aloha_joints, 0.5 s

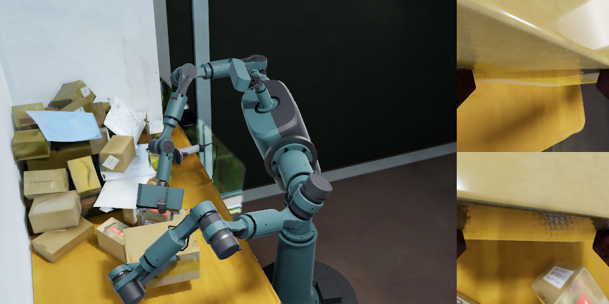R joints 26 110 126 56 -14 13 -77, 602 145 171, 21 59 -78, 93 12 35, 86. L joints -51 59 84 -71 -9 -85 -87, 579 327 170, -42 -63 -66, -80 -10 60, 86. Base. Head 0 72. Camera 540 1435 1350, -12 -82 -56, -99 14 0
[-0.885, 1.031, 1.465, -1.234, -0.150, -1.485, -1.514, 1.00, 0.456, 1.916, 2.194, 0.984, -0.239, 0.222, -1.338, 1.00, 0.000, 0.000, 0.000, 0.000, 1.257]

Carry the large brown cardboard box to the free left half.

[-0.809, 1.026, 1.470, -1.146, -0.160, -1.513, -1.472, 1.00, 0.363, 1.968, 2.167, 0.866, -0.236, 0.239, -1.350, 1.00, 0.000, 0.000, 0.001, 0.000, 1.257]
